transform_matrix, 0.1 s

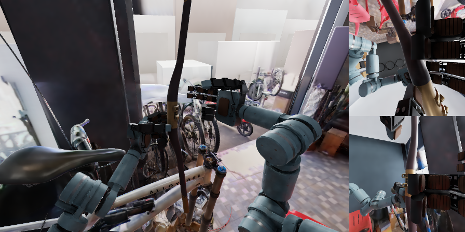R 480 -208 1551, -4 97 25, -84 -17 52, 142, tips -78 -43 123, -125 -203 92, -99 -214 90, -14 -81 61, 5 -92 53. L 476 -122 1445, -44 -89 7, 88 -45 -14, 32, tips -73 81 102, -78 128 113, -50 129 109, -12 82 60, 8 92 53. Base. Head -15 25. Camera 43 -13 1697, 87 -23 -44, -26 -96 -1
right matrix: -0.547 -0.836 -0.044 0.480 0.187 -0.174 0.967 -0.208 -0.816 0.520 0.251 1.551; gripper: 0.142; thumb: -0.078 -0.043 0.123; index: -0.125 -0.203 0.092; middle: -0.099 -0.214 0.090; ring: -0.014 -0.081 0.061; little: 0.005 -0.092 0.053
left matrix: -0.160 0.883 -0.442 0.476 -0.001 -0.448 -0.894 -0.122 -0.987 -0.142 0.072 1.445; gripper: 0.032; thumb: -0.073 0.081 0.102; index: -0.078 0.128 0.113; middle: -0.050 0.129 0.109; ring: -0.012 0.082 0.060; little: 0.008 0.092 0.053
base: 0.000 0.000 0.000
head: -0.263 0.439

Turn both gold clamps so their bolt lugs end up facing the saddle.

right matrix: -0.588 -0.803 -0.095 0.472 0.166 -0.235 0.958 -0.206 -0.791 0.548 0.271 1.547; gripper: 0.145; thumb: -0.078 -0.044 0.123; index: -0.124 -0.202 0.093; middle: -0.098 -0.214 0.090; ring: -0.014 -0.082 0.062
left matrix: -0.185 0.878 -0.442 0.475 -0.007 -0.451 -0.892 -0.123 -0.983 -0.162 0.090 1.440; gripper: 0.000; middle: -0.050 0.128 0.109
head: -0.262 0.440
